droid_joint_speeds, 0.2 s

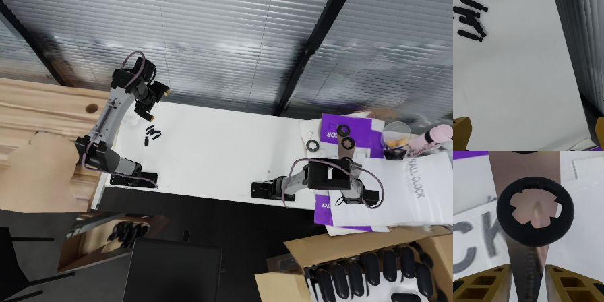R joints -93 99 47 -25 -46 -74, 105 -621 34, 72 -20 -67, -24 -97 4, 24. L joints -15 81 86 -81 10 -80, 260 209 222, 19 -23 -95, 87 -41 27, 93. Camera -237 -35 1199, 32 -4 -95, 8 -99 7

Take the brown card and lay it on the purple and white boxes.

[0.00, 0.00, 0.00, 0.02, 0.01, 0.00, 1.00, 0.00, 0.00, 0.00, 0.00, 0.00, 0.00, 0.00]
